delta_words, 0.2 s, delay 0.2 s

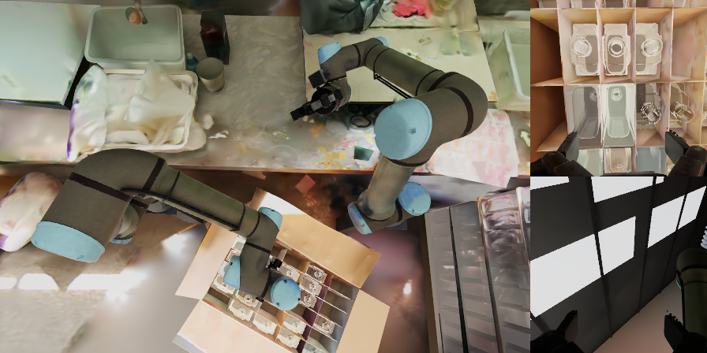R 106 567 353, -51 -62 -60, -75 66 -5, 88. L -6 995 -69, -18 98 6, -48 -3 -88, 88. Camera 1063, 0 96 30, 100 0 0

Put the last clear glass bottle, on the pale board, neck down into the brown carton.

R right 0 close 1 L right 4 up 18 near 1 tipaway 0
